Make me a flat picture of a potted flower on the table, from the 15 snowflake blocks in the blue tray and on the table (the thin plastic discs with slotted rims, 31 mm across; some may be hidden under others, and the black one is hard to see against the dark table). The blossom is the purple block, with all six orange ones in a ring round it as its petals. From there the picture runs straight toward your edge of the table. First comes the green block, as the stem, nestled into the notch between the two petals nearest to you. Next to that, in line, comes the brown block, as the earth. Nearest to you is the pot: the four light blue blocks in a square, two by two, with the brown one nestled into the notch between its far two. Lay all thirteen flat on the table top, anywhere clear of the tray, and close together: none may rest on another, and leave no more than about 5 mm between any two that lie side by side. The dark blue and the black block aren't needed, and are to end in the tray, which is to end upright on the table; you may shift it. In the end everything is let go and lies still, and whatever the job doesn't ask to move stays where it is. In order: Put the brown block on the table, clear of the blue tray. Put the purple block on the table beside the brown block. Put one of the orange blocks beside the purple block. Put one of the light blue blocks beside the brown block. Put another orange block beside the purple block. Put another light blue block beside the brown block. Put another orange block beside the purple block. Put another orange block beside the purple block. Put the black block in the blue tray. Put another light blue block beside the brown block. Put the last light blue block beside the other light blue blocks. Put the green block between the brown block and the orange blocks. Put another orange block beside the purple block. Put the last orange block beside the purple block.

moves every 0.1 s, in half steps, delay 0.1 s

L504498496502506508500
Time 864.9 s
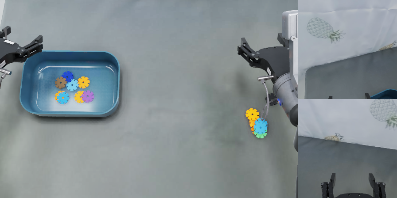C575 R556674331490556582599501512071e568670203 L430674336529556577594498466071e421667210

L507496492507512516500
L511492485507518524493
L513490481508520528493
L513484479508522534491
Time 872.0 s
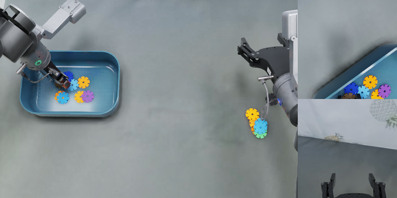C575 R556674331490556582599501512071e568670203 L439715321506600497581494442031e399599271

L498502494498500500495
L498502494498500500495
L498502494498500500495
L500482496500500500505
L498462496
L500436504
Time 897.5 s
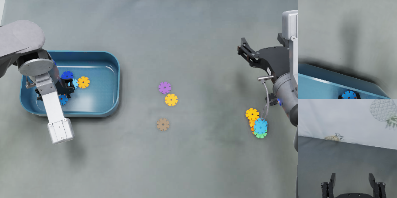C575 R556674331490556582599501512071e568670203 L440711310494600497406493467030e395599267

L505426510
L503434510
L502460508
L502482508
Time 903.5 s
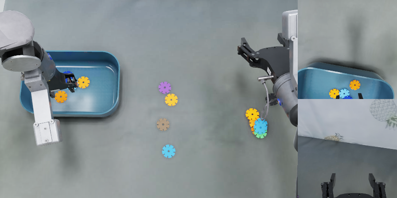C575 R556674331490556582599501512071e568670203 L443701311500600501402500482040e393591265

L484552501
L498526498
L500508500
hold
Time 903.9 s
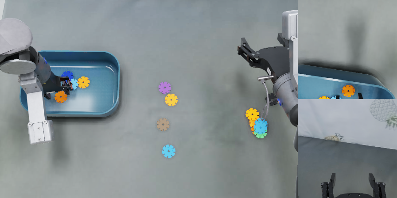C575 R556674331490556582599501512071e568670203 L439709312500600500402500483040e393597265

hold
L500512502
L500526502
L500528498
L500524496
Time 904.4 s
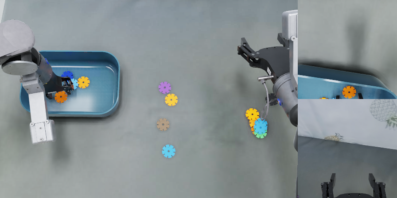C575 R556674331490556582599501512071e568670203 L440712312501600501402501482040e393598266

L498516498
L498512498
L498510498500502502495
L500508498500502502495
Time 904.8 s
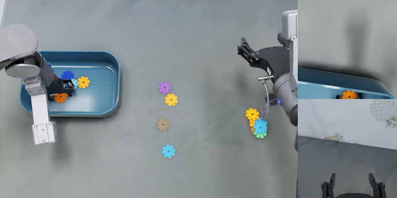C575 R556674331490556582599501512071e568670203 L440715312500600501402500483039e394600267

L500504498500500500486e498510496
L496504498498500500489e496510496
L494504496498500500493
L494504496500500502495
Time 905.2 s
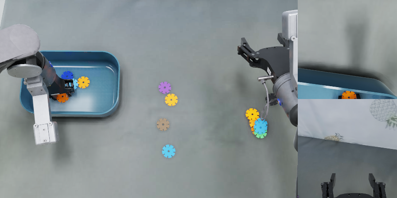C575 R556674331490556582599501512071e568670203 L440715313501600501401501484030e394601267

L494504496500500502495
L494504496500498502495
L494482496498498500505
L494462496
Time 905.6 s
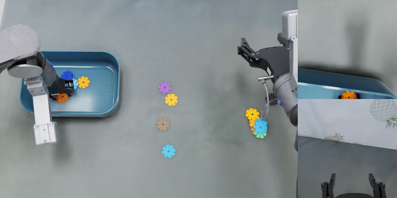C575 R556674331490556582599501512071e568670203 L440715312500600500401500483030e394600266

L498438502
L502426504
L502428506
L500436506
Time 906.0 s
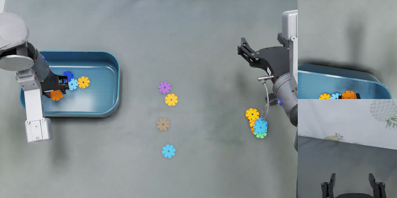C575 R556674331490556582599501512071e568670203 L439704312500600499402500483030e391596264

L500462504
L500484502
hold
hold
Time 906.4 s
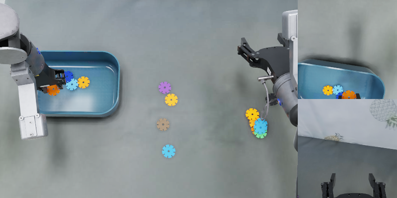C575 R556674331490556582599501512071e568670203 L440698312500600500401500483030e390593262

hold
L528494502500496500500
L558492504500490500500
L601488508502488500500
L625490504500484500500
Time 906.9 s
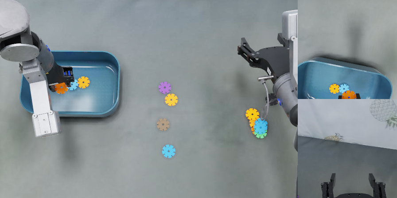C575 R556674331490556582599501512071e568670203 L447697313500600500403500477030e394593266

L638488504500482500500
L639488508500480500500
L639488508500478500500
L639490508500478500500
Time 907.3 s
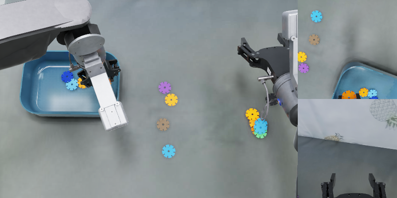C575 R556674331490556582599501512071e568670203 L473694314500600500408500462030e409594278

L639502506500478500500
L639512506500478500500
L625546504500480500500e620530529
L613572505500480500500e619546517
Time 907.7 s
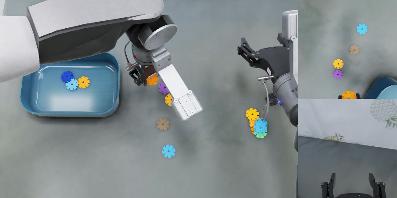C575 R556674331490556582599501512071e568670203 L500695316500600500416500446030e430598286

L566586502500482502500
L540586496498486500500
L512568495498492500500
L506546496
